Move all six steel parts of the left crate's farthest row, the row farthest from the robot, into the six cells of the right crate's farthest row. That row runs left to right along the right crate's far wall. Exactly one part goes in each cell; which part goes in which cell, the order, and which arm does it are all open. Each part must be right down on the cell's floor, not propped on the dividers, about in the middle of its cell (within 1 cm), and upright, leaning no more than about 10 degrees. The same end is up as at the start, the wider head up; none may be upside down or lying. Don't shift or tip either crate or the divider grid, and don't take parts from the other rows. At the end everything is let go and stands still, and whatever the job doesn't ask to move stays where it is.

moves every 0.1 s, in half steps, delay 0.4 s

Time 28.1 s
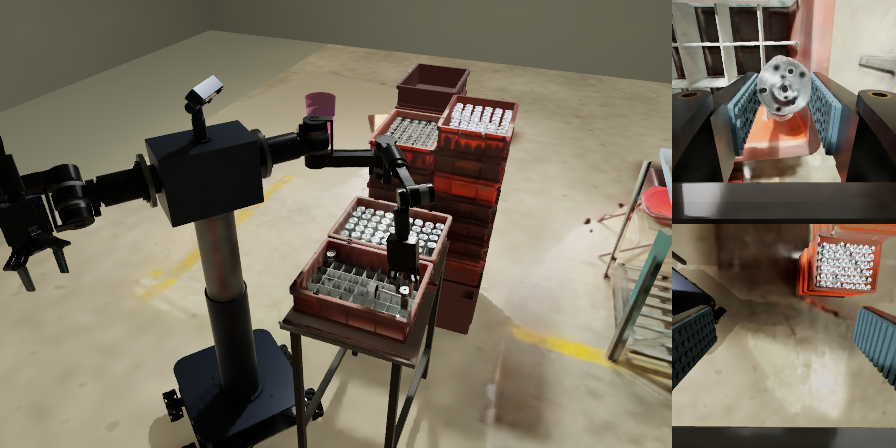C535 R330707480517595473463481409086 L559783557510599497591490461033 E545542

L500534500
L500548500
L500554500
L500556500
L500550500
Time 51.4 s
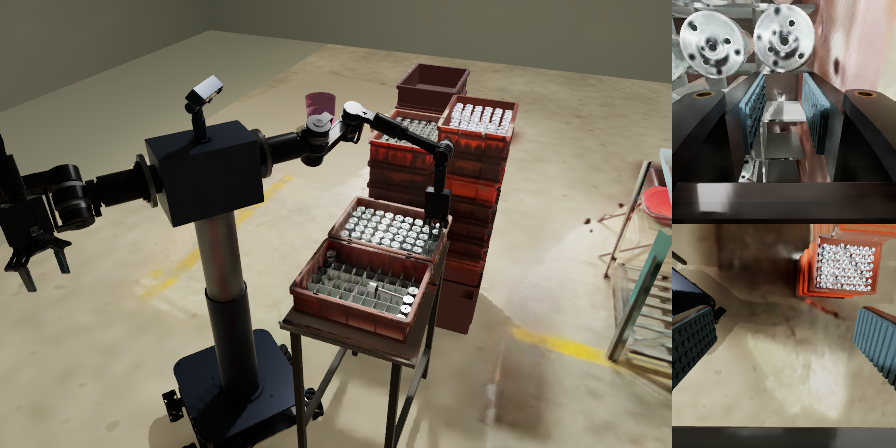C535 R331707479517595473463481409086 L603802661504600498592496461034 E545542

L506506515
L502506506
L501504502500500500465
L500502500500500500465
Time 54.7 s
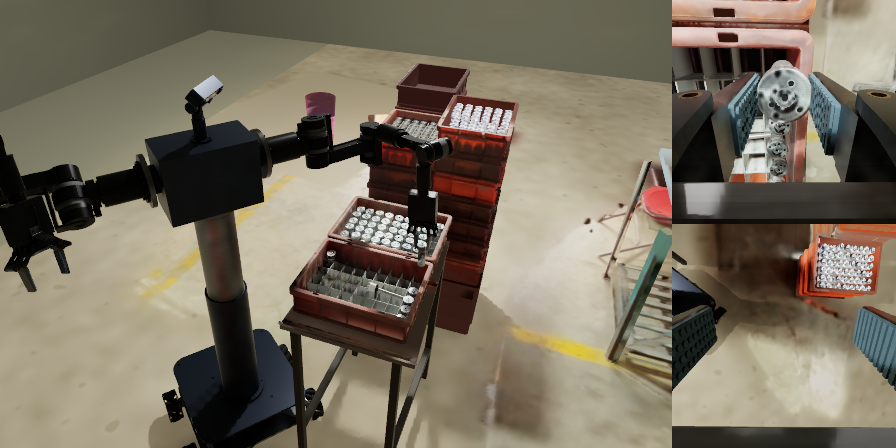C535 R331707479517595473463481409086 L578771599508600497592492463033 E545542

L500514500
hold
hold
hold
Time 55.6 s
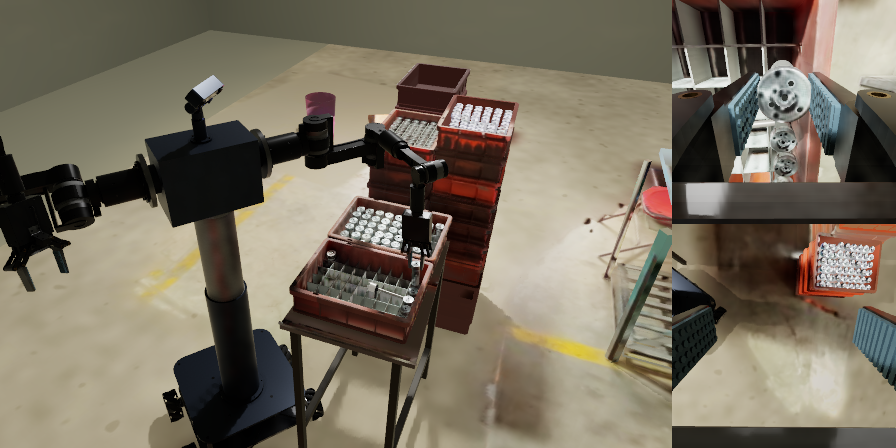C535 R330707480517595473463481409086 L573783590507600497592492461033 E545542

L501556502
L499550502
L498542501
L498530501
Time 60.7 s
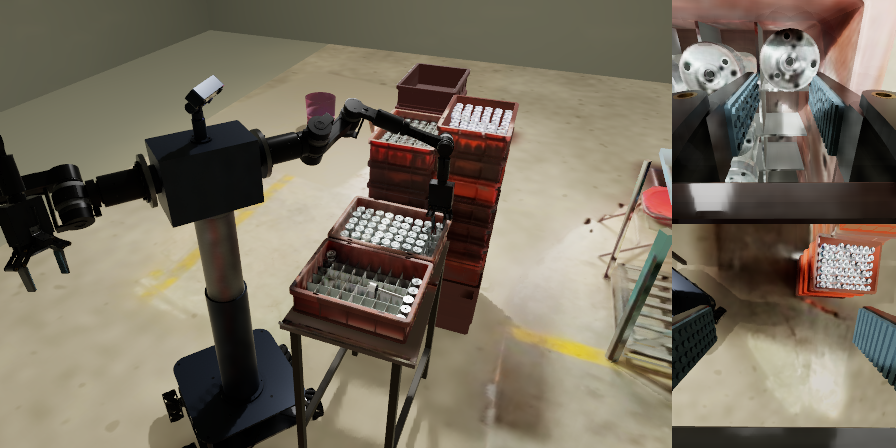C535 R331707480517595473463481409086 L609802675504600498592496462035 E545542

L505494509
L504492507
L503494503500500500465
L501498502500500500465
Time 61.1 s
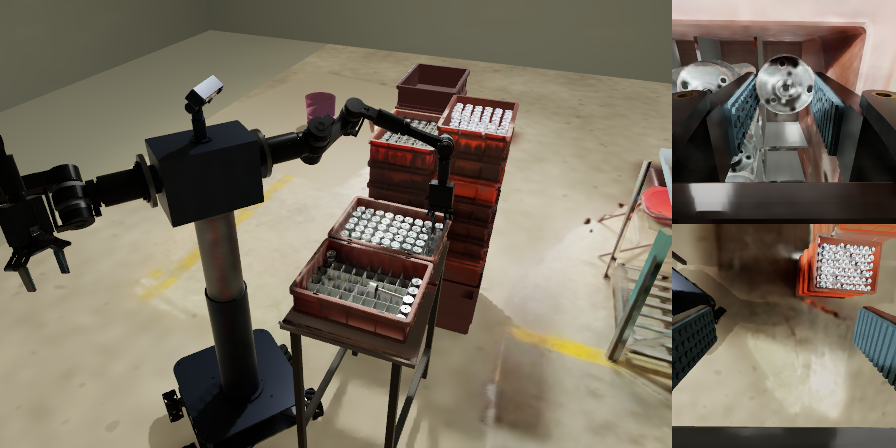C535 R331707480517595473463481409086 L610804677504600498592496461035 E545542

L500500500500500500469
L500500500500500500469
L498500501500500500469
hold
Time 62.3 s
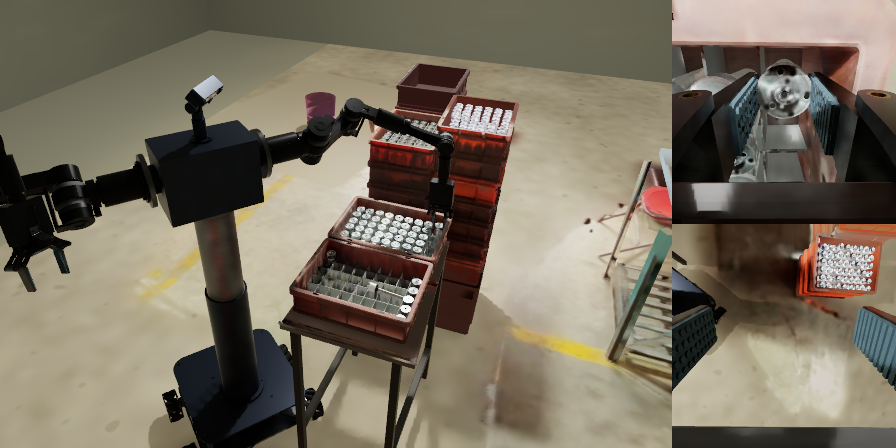C535 R331707480517595473463481409086 L611802678504600498592496461032 E545542

L503372495
L493390469
L481414447
L468450420
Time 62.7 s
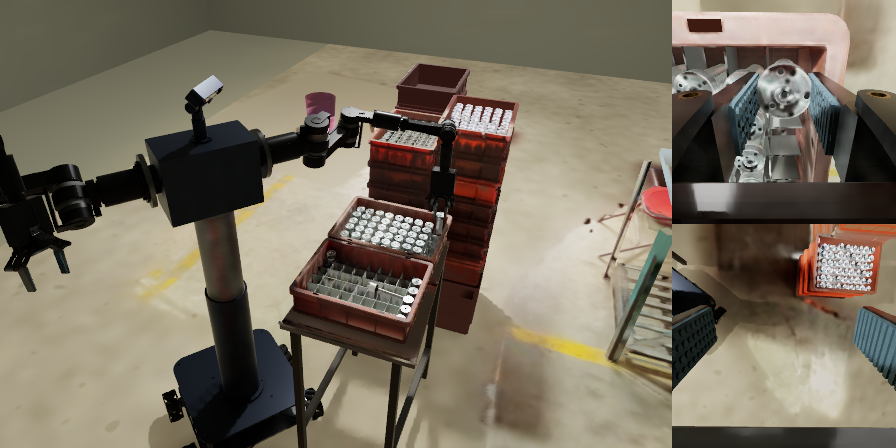C535 R331707479517595473463481409086 L610784679503600499592497461033 E545542

L455474390
L450490379499502498490
L450498379
L448500379
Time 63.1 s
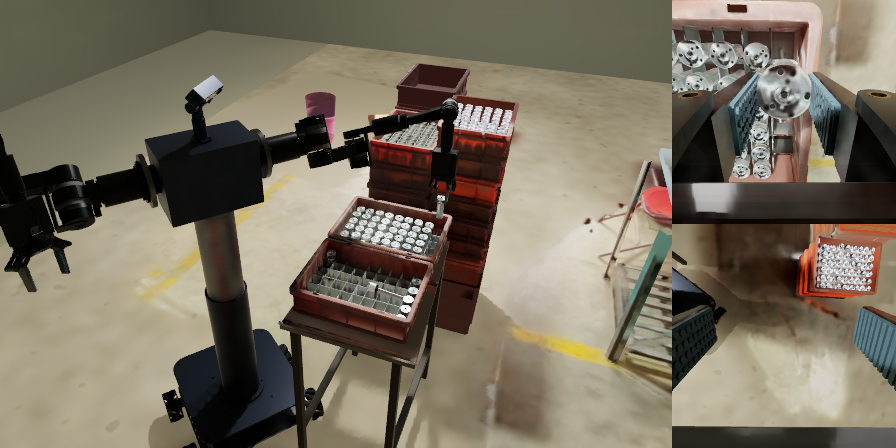C535 R331707479517595473463481409086 L607766671503600498593496462033 E545542

L448502379
L450502379501500498490
L449500375
L448502379
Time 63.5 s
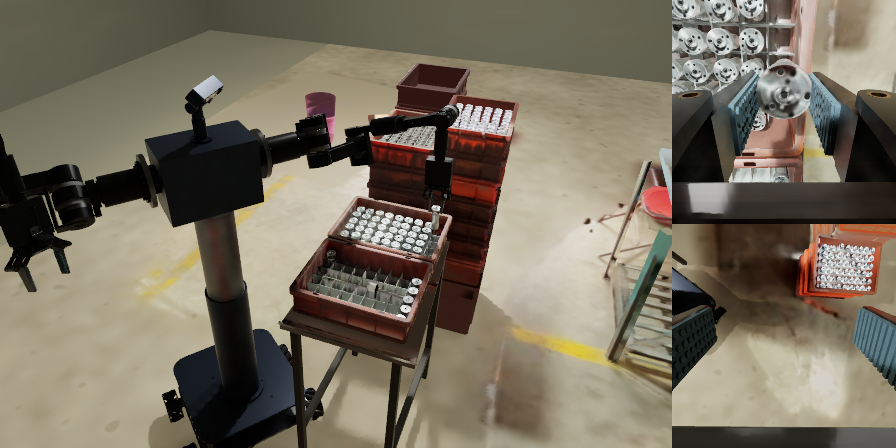C535 R331707479517595473463481409086 L595763642504600498593495463033 E545542

L452506385
L463532413
L473552439
L485566469
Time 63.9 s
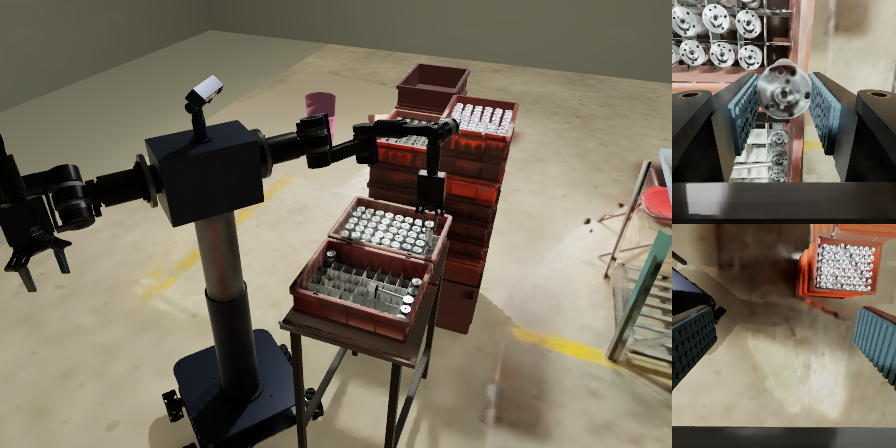C535 R331707479517595473463481409086 L585764617506600498593494464033 E545542

L495574491
L498554501
L499532502
L500514500
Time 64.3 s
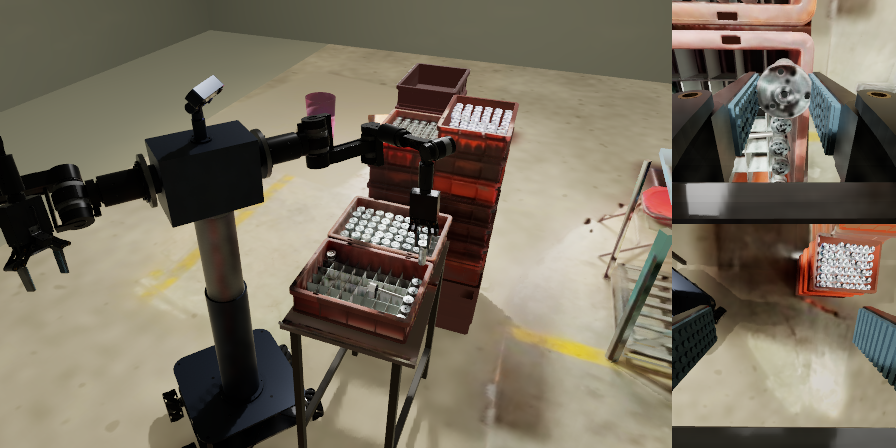C535 R330707480517595473462481409086 L579773600505600498592494462033 E545542

hold
hold
hold
L498510501
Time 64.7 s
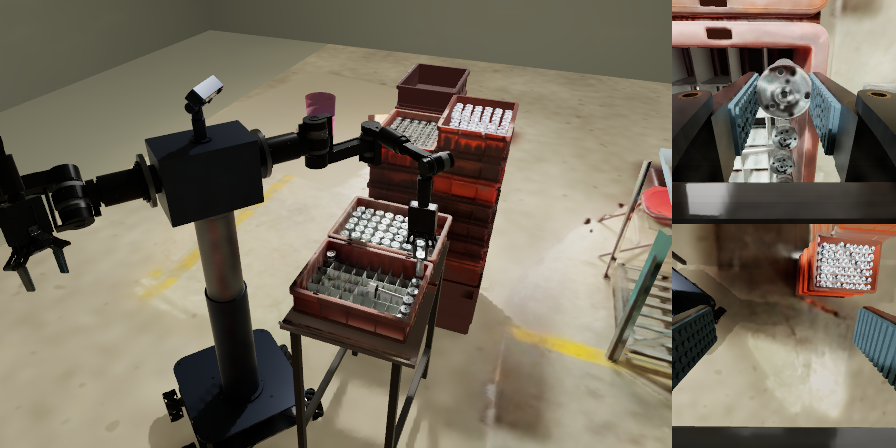C535 R330707480517595473463481409086 L578782601505600499592495462033 E545542

L496518501
L496534501
L499548502
L499556502
L499558502
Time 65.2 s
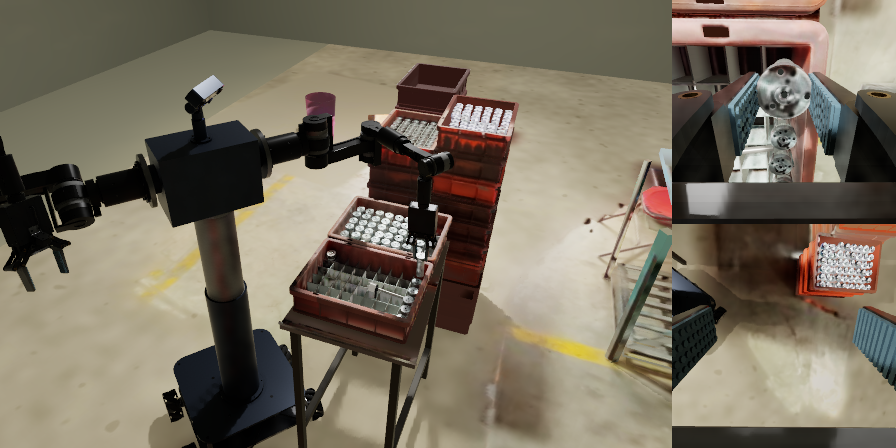C535 R330707480517595473463481409086 L578783600505600498592494462033 E545542

L498548501
L498542501
L500530500
L500520500
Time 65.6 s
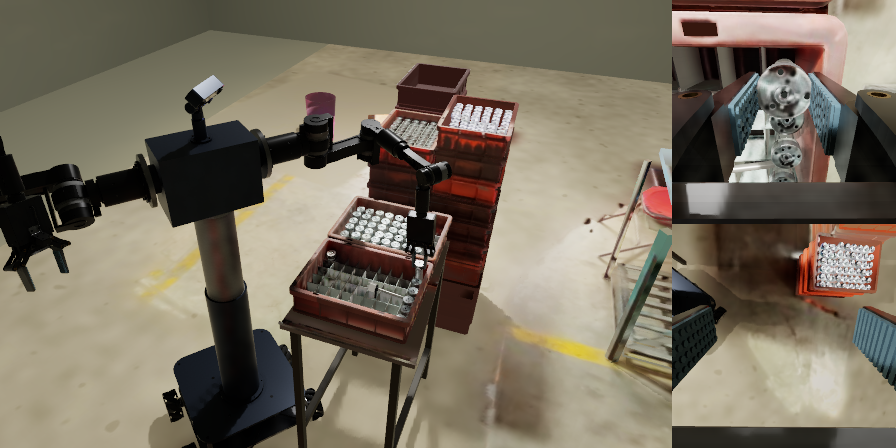C535 R331707480517595473463481409086 L578794601505600498592494462033 E545542

L500512500
L498508501
L498504501499500498514
L498502501499500498506
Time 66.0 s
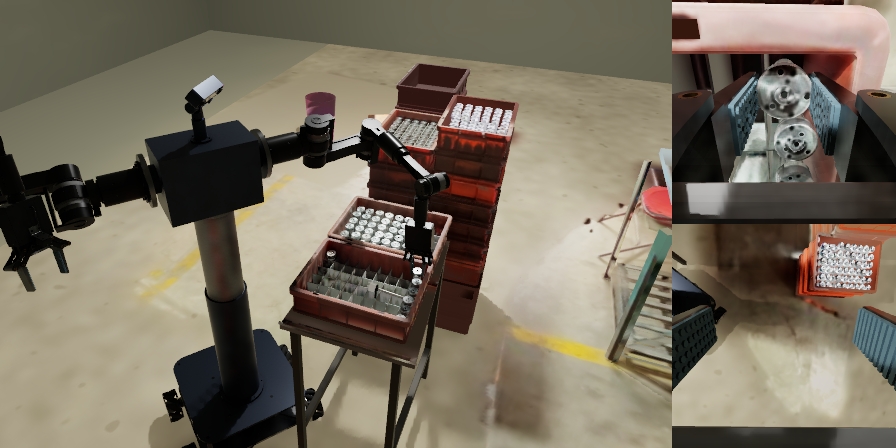C535 R331707480517595473463481409086 L577801601505600499592495462033 E545542

L498500501500500500505
hold
hold
hold
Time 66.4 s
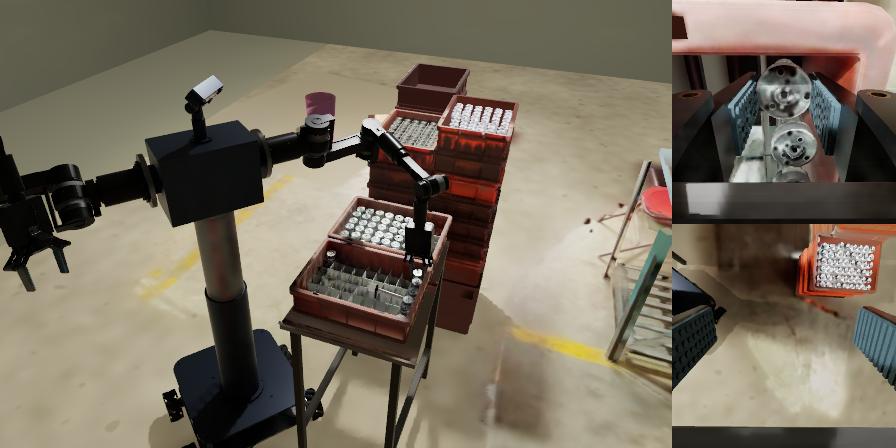C535 R331707480517595473463481409086 L578802602506600499592494462034 E545542

L500488500
L498476501
L498446501
L496418501
L493398498498500501540
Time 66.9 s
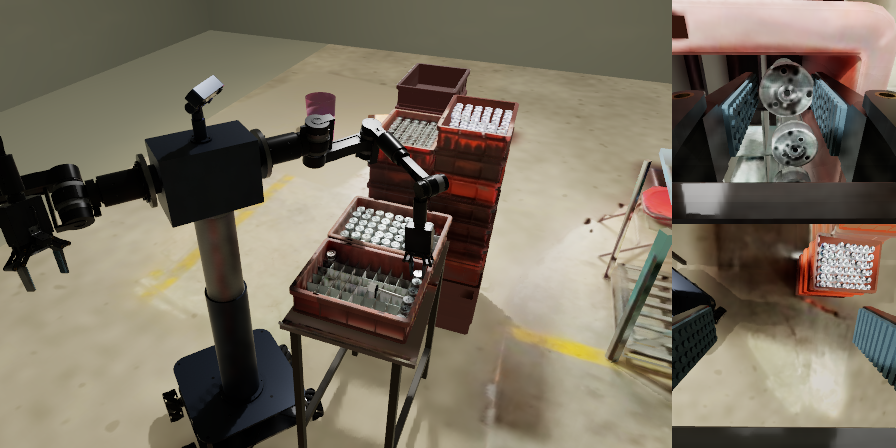C535 R331707480517595473463481409086 L578801601506600498592494462037 E545542

L490382494501500502540
L483378484501500504538
L474380474499500504519
L469390469500502506507
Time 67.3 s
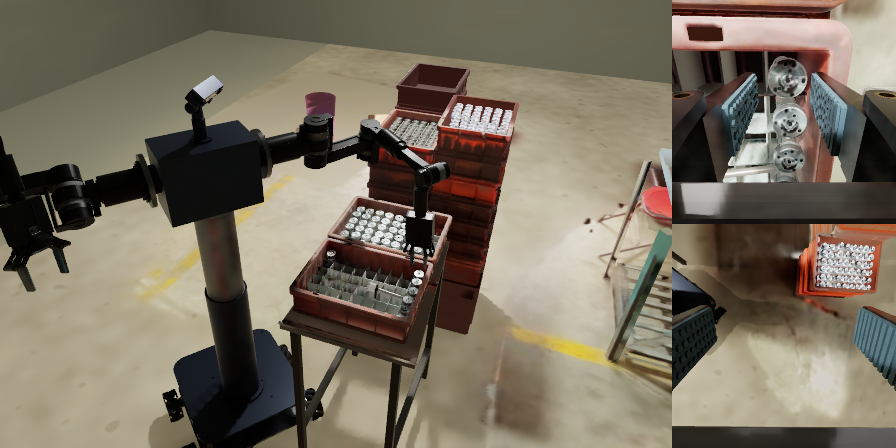C535 R331707480517595473463481409086 L577785602506600498593494463047 E545542

L466398468502502506500
L472416473
L478436479501502502500
L486458485
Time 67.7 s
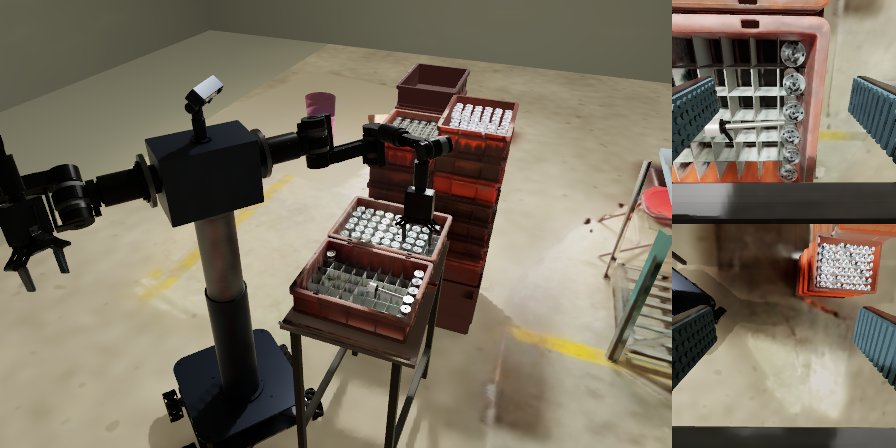C535 R331707480517595473463481409086 L572763599503600499593497462083 E545542

L492474492
L495488495
hold
hold
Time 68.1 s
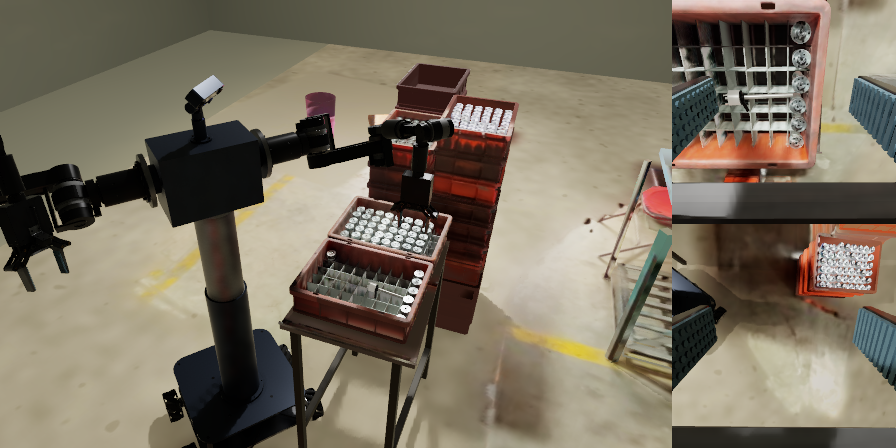C535 R331707480517595473463481409086 L567746593500600500592500461083 E545542

hold
hold
hold
hold
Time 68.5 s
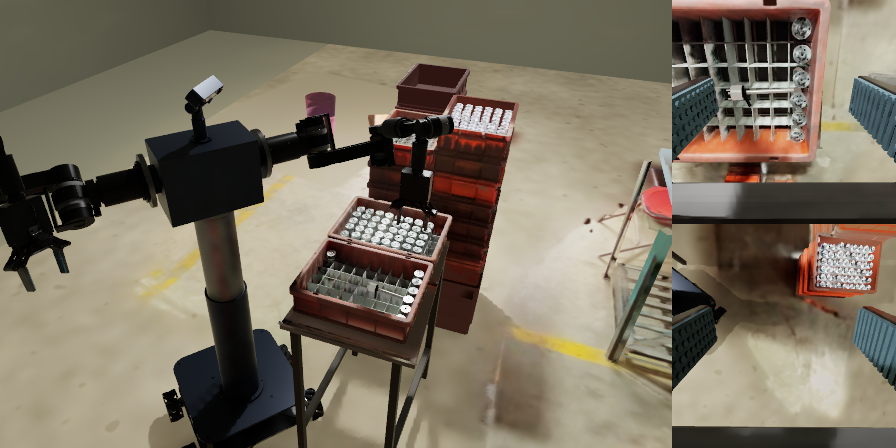C535 R331707480517595473463481409086 L566745593500600500592500461083 E545542

hold
hold
hold
hold
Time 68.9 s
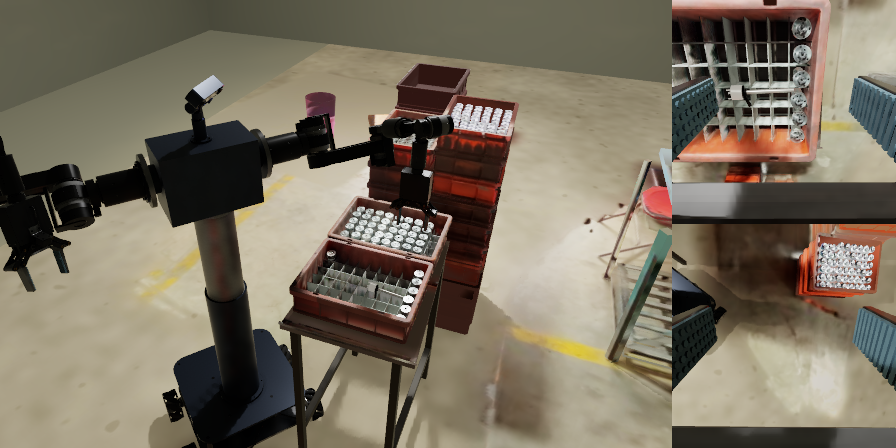C535 R331707480517595473463481409086 L566745593500600500592500461083 E545542

hold
hold
hold
hold
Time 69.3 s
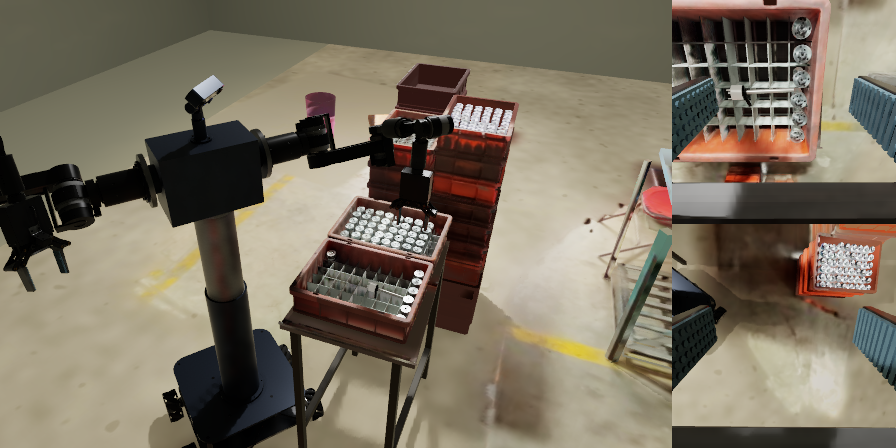C535 R331707480517595473463481409086 L566745593500600500592500461083 E545542

done
